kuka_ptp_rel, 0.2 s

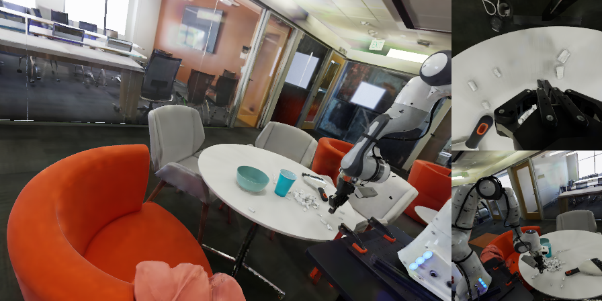R joints -21 35 1 -146 7 181 -29, 378 -150 52, -2 0 -100, 0 100 0, 9. Camera -75 892 558, 75 -56 -37, -48 -83 30

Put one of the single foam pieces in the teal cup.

PTP_REL {A1 5.67, A2 -3.34, A3 -1.66, A4 3.22, A5 -0.67, A6 -6.58, A7 3.52}
GRIP(0.0)
